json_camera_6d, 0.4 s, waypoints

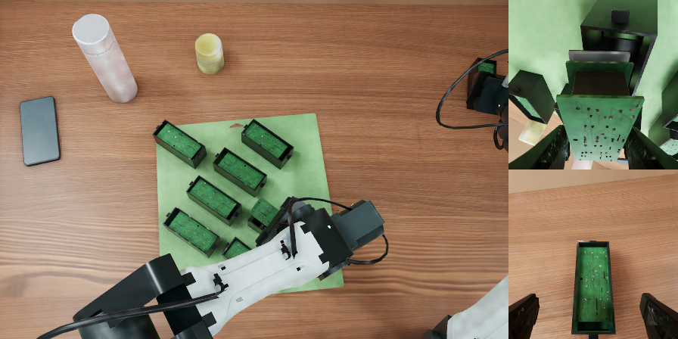R 475 -171 887, 17 -53 83, 98 20 -7, 75. L 40 91 787, -24 -14 96, -60 80 -4, 34. Camera 863, 1 -35 -94
{"right": {"position": [0.475, -0.171, 0.887], "rotation": [0.130, -0.823, -0.552, 0.977, 0.200, -0.068], "gripper": 0.075}, "left": {"position": [0.040, 0.091, 0.787], "rotation": [0.763, 0.585, 0.276, -0.600, 0.799, -0.036], "gripper": 0.034}}

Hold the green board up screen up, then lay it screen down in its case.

{"right": {"position": [0.475, -0.171, 0.887], "rotation": [0.130, -0.823, -0.552, 0.977, 0.200, -0.068], "gripper": 0.076}, "left": {"position": [0.040, 0.094, 0.789], "rotation": [0.769, 0.581, 0.266, -0.591, 0.805, -0.051], "gripper": 0.023}}
